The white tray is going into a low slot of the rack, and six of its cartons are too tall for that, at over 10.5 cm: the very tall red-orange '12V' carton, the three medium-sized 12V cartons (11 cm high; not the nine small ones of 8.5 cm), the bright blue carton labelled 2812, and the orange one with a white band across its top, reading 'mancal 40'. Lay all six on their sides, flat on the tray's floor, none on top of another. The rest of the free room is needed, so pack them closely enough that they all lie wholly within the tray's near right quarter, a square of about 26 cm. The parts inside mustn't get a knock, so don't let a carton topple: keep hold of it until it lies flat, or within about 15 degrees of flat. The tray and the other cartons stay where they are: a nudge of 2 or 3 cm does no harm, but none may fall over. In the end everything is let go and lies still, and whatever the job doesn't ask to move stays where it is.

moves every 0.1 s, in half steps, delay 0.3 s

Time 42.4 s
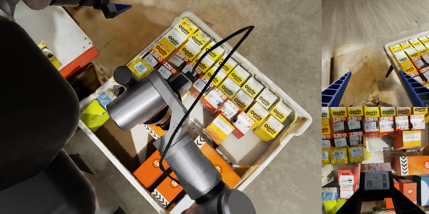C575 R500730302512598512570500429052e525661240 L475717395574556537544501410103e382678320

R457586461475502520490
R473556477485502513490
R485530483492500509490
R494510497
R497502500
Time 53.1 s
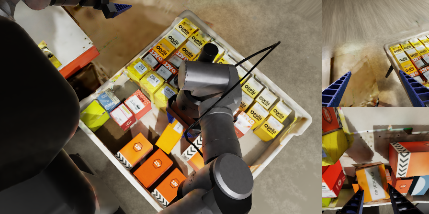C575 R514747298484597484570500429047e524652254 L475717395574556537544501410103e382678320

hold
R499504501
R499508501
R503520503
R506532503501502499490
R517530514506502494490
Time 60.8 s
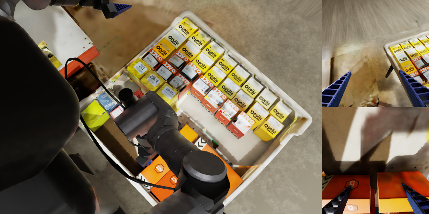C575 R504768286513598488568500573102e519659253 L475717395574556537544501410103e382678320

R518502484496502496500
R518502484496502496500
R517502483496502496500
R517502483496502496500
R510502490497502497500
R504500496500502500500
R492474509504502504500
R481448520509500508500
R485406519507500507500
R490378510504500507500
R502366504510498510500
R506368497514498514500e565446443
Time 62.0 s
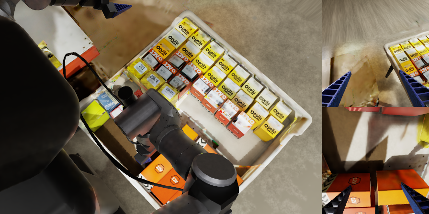C575 R501758288509599491569500572102e524655250 L475717395574556537544501410103e382678320

R506404494510498510500e544466451
R499442499507500507500
R498474496
R504492498
hold
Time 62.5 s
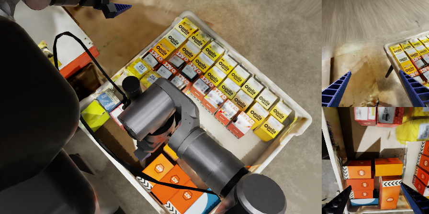C575 R502731288500600500569500573102e536644243 L475717395574556537544501410103e382678320

hold
hold
hold
hold
hold
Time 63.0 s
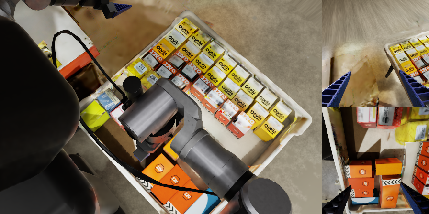C575 R502730288500600500569500573102e537643242 L475717395574556537544501410103e382678320

hold
hold
hold
hold
hold
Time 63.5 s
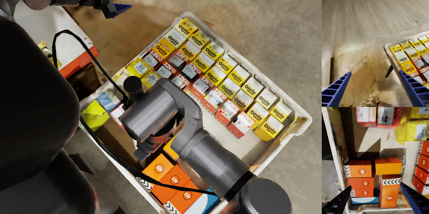C575 R502730288500600500569500573102e537643242 L475717395574556537544501410103e382678320

hold
hold
hold
hold
hold
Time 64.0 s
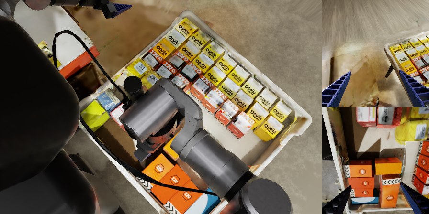C575 R502730288500600500569500572102e537643242 L475717395574556537544501410103e382678320

done
